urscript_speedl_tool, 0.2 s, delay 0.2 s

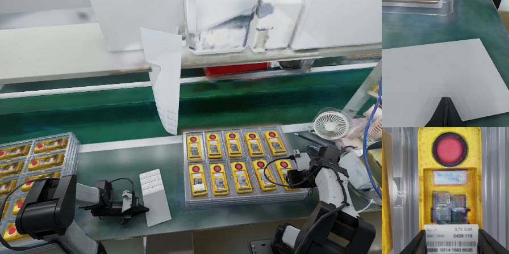R 387 761 366, -5 91 41, 100 2 7, 43. L -212 833 276, 89 45 11, 13 -3 -99, 0. Camera 847, -3 76 65, 100 3 0

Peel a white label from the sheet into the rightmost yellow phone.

speedl(in_tool([-0.003, -0.001, 0.000, 0.00, 0.00, 0.00]), a=5) # right
rq_move(154) # right
speedl(in_tool([0.001, 0.000, 0.002, -0.02, 0.01, 0.01]), a=5) # left
rq_move(255) # left
